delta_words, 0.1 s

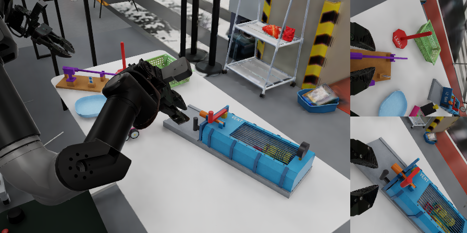R 33 582 811, 55 74 39, 17 36 -92, 35. L -442 593 1262, 80 59 -14, -16 0 -99, 34. Camera 722, 0 59 81, 100 0 0

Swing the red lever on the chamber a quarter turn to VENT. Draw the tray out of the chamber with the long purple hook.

R right 39 up 16 near 7 tipnear 12 ccw 4 tipright 13 close 1 L left 17 down 27 away 15 tipright 1
